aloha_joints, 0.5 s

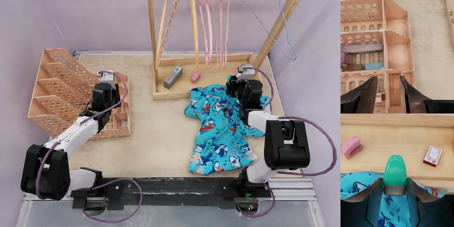R joints 0 90 39 37 -8 -1, 445 -282 142, 96 14 -25, 14 -99 -1, 33. L joints -14 74 40 4 -16 -8, 371 258 142, 87 7 -48, 7 -100 -1, 32. Camera -159 6 953, 48 0 -88, 0 -100 0
[-0.239, 1.293, 0.693, 0.072, -0.272, -0.139, 0.36, -0.006, 1.574, 0.673, 0.640, -0.143, -0.015, 0.38]

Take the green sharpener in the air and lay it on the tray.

[-0.225, 1.301, 0.706, 0.060, -0.304, -0.161, 0.36, 0.061, 2.002, 1.253, 0.178, -0.011, 0.004, 0.26]
